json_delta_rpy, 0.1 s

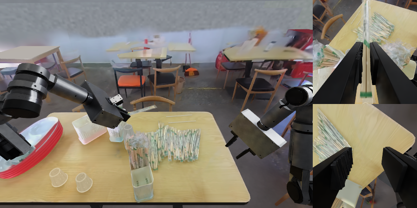R 505 -312 179, 22 17 -96, -83 -49 -27, 45. L 547 113 323, 50 -42 -76, -80 -56 -21, 10. Base. Camera 121 -2 660, 83 0 -56, -1 -100 -1

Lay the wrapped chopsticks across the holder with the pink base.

{"right": {"position": {"x": -1.2, "y": -4.3, "z": -1.8}, "rotation": {"roll": -0.3, "pitch": 0.2, "yaw": 0.2}}, "left": {"position": {"x": 12.2, "y": 25.5, "z": -1.2}, "rotation": {"roll": -1.2, "pitch": 0.3, "yaw": 0.5}, "grip": 0.08}}
